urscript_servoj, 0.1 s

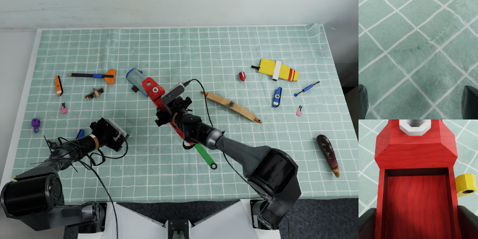R joints 48 107 -68 -64 14 67, 373 41 116, 64 39 -66, 59 -80 9, 58. L joints 11 91 -25 86 -34 -43, 299 227 42, 51 -45 -73, -67 -74 -1, 73. Camera 6 0 928, 36 -1 -93, -2 -100 0
servoj([0.8314, 1.8701, -1.1784, -1.1245, 0.2451, 1.1760]) # right
rq_move(111) # right
servoj([0.1923, 1.5860, -0.4440, 1.5017, -0.5906, -0.7588]) # left
rq_move(73) # left

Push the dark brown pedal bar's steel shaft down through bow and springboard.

servoj([0.8222, 1.9292, -1.2846, -1.1131, 0.3650, 1.2552]) # right
rq_move(144) # right
